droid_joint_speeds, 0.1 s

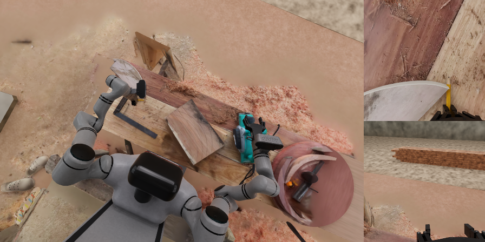R joints 11 114 -47 -115 -131 -89 149, 428 -317 236, 79 22 -57, 28 -96 1, 64. L joints -21 -103 88 80 147 98 -125, 295 324 9, -1 0 -100, -90 -43 0, 6. Camera 213 -33 1004, 8 4 -100, 42 -91 0

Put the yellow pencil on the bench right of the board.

[0.28, -0.21, -0.14, -0.17, -0.02, -0.66, 0.74, 0.00, -0.09, 0.16, -0.15, 0.47, -0.19, 0.57, -0.18, 1.00]
